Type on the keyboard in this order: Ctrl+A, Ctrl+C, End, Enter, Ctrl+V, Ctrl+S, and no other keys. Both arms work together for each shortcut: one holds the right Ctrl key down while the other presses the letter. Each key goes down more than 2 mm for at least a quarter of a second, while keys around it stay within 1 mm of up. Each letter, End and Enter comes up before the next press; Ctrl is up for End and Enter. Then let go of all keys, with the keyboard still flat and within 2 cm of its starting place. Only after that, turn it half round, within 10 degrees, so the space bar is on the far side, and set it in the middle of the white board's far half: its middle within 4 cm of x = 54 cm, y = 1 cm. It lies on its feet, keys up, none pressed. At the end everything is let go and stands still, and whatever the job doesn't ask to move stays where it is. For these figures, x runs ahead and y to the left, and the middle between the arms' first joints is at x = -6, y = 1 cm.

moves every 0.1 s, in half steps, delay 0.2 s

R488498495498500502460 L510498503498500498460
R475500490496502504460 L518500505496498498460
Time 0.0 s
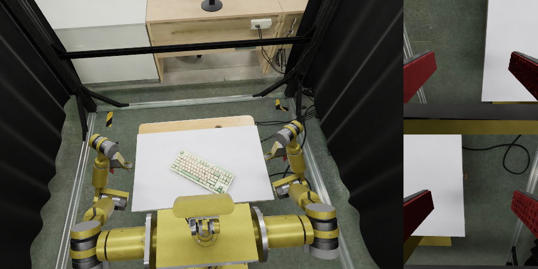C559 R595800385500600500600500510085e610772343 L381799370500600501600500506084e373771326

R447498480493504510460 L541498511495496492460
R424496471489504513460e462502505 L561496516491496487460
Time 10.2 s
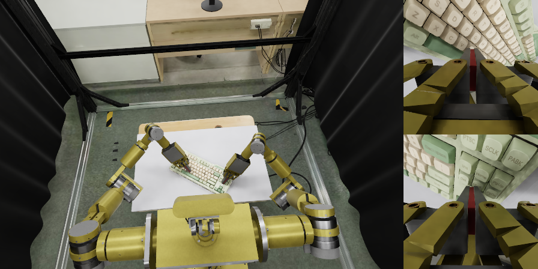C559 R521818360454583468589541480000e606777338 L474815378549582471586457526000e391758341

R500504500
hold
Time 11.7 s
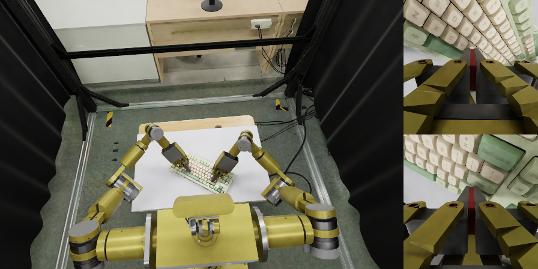C559 R506816363454583468589542480000e595774343 L474815378549582471586457526000e391758341

hold
R502506500
R504512500
R502510500
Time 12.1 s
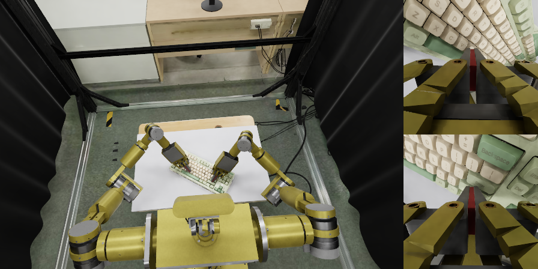C559 R506817363454583468589542480000e595774343 L474815378549582471586457526000e391758341

R500508500
R500506500
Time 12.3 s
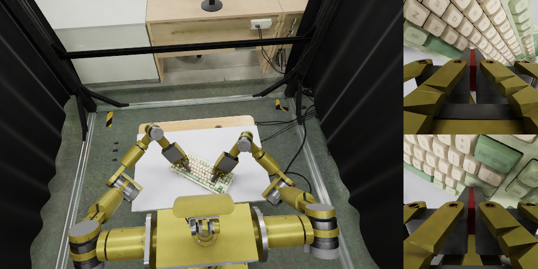C559 R506818363454583468589542480000e595774342 L474815378549582471586457526000e391758341

R502504500
hold
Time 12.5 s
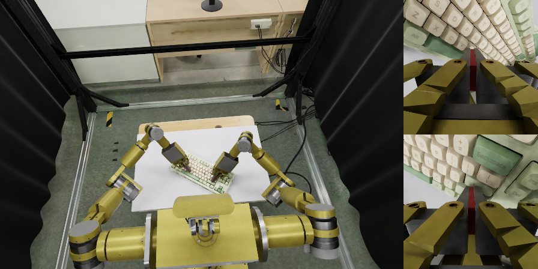C559 R506818363454583468589542480000e595774342 L474815378549582471586457526000e391758341

hold
R500484500
R500466500
R495472480 Le492492505
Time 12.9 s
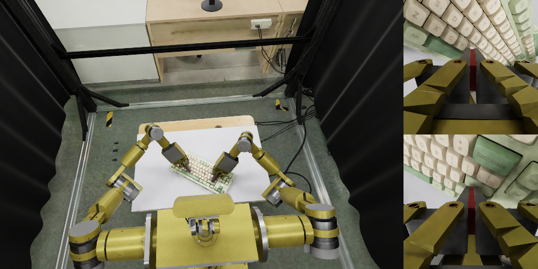C559 R507818363454583467589541480000e595774343 L474815378549582471586457526000e391758341

R491484459 Le492490505
R489502453 L498504500
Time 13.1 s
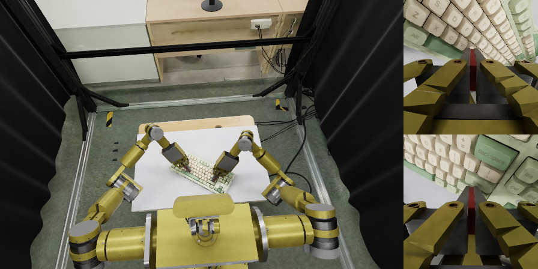C559 R507814362454583468589542479000e595774342 L474815378550582471586457526000e390757342

R489516455 L500506498
R496518474 L500508498
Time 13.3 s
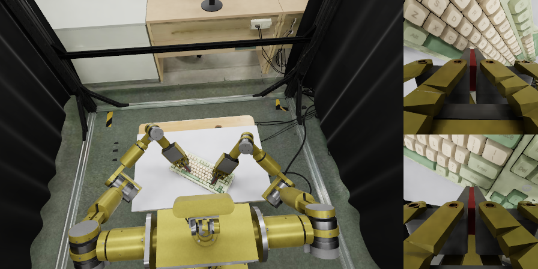C559 R505814357454583468589542480000e595776340 L474815379549582472586457526000e390757342

R501516492e512504495 L500508498
R500508498e510500501 L500504500
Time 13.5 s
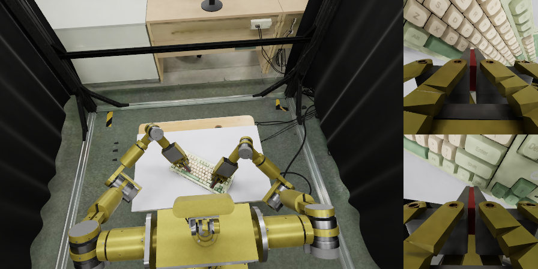C559 R504816353454583467589542480000e595778339 L474815379549582472586457527000e390757342

hold
hold
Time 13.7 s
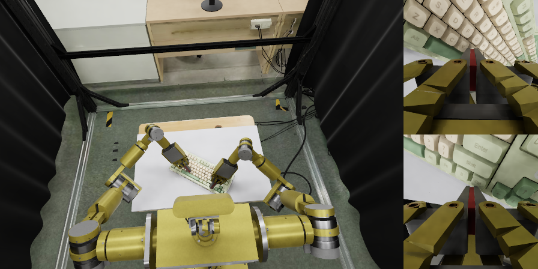C559 R504817353454583468589542480000e596778338 L473816378549582472586457527000e390758342

hold
hold
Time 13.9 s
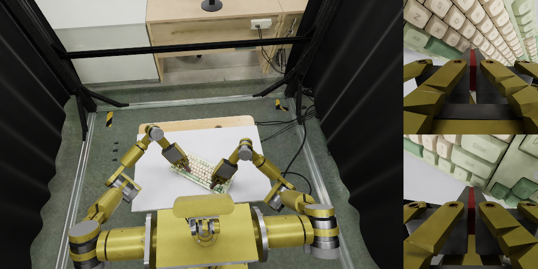C559 R504817353454583468589542480000e596778338 L473816378549582472586457527000e390758342

hold
hold
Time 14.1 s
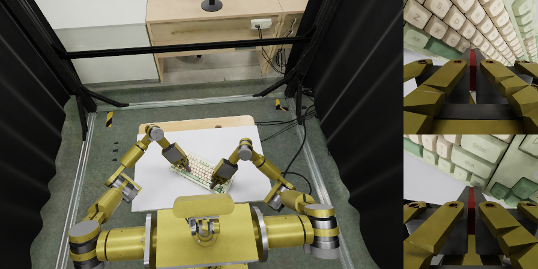C559 R504817353454583468589542480000e596778338 L473816378549582472586457527000e390758342

hold
R500506500
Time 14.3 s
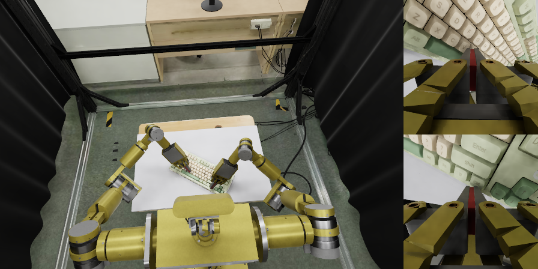C559 R504817353454583468589542480000e596778338 L473817378549582471586457527000e389758342

R500512500
R500510500
R500508500
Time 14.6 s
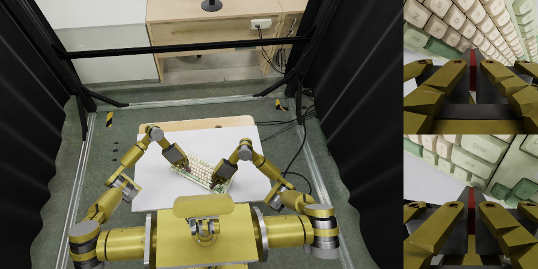C559 R504818353454583468589542480000e596778338 L474817378550582471586457527000e389757342

R500506500
R500504500
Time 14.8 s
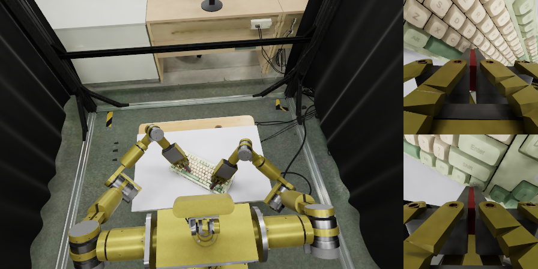C559 R504819353454583468589542480000e596778338 L473817378549582471586457527000e389757342

L500506500
L500512498
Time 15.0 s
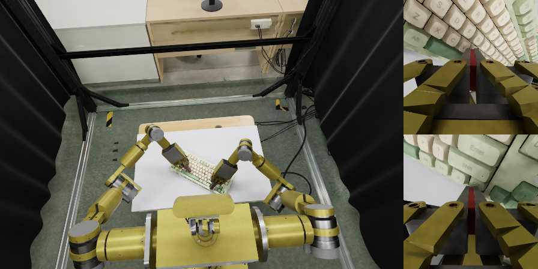C559 R504819353454583468589542480000e596779338 L473817378549582471586457527000e389757342

L500512498
L500508500
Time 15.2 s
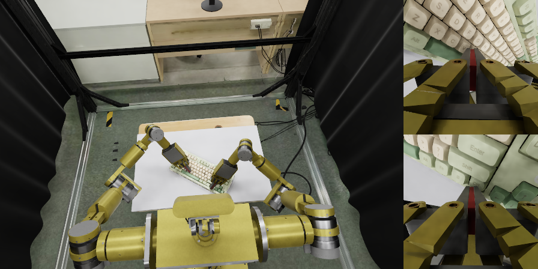C559 R504819353454582468589542480000e596779338 L474817378550582472586457527000e389758342

L500506500
L500504500
